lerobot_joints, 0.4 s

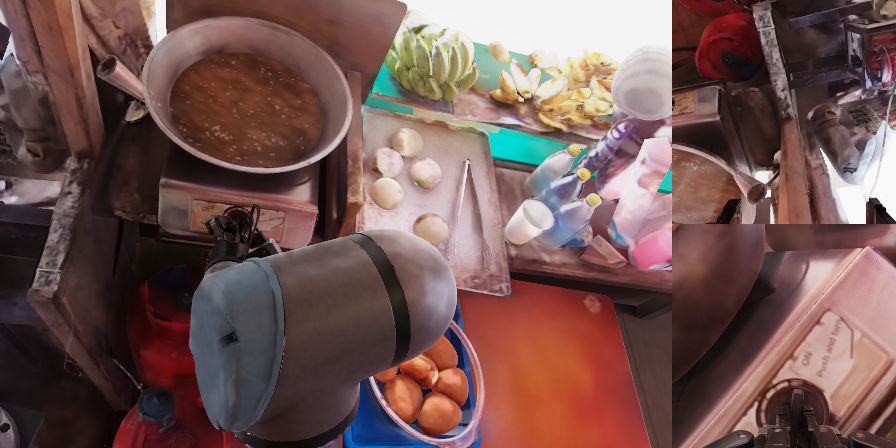R joints 124 -54 136 -227 -112 -116, 446 45 78, 84 13 -53, -29 -71 -64, 12. L joints 72 -126 111 -102 -81 -15, 372 369 439, 48 0 -88, 0 100 0, 88. Camera -15 -12 912, 53 -12 -84, 19 -95 26
{"right_j1.pos": 124.3, "right_j2.pos": -54.0, "right_j3.pos": 135.8, "right_j4.pos": -227.2, "right_j5.pos": -111.8, "right_j6.pos": -116.1, "right_grip.pos": 14, "left_j1.pos": 72.3, "left_j2.pos": -126.5, "left_j3.pos": 110.8, "left_j4.pos": -101.5, "left_j5.pos": -81.3, "left_j6.pos": -14.7, "left_grip.pos": 100}

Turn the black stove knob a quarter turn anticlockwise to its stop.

{"right_j1.pos": 124.2, "right_j2.pos": -53.8, "right_j3.pos": 135.7, "right_j4.pos": -227.6, "right_j5.pos": -111.7, "right_j6.pos": -141.6, "right_grip.pos": 14, "left_j1.pos": 72.3, "left_j2.pos": -126.5, "left_j3.pos": 110.8, "left_j4.pos": -101.5, "left_j5.pos": -81.3, "left_j6.pos": -14.7, "left_grip.pos": 100}
